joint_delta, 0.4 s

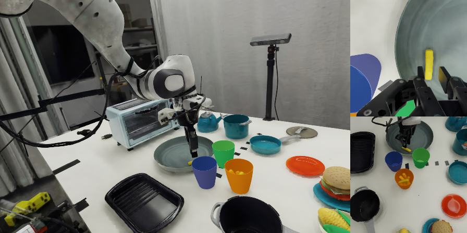R joints 10 38 -11 -107 4 143 35, 619 -23 55, -6 -8 -100, 61 79 -10, 28. Camera 186 -450 414, 62 71 -32, 70 -69 -16

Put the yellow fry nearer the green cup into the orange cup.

R498513503501501513496501
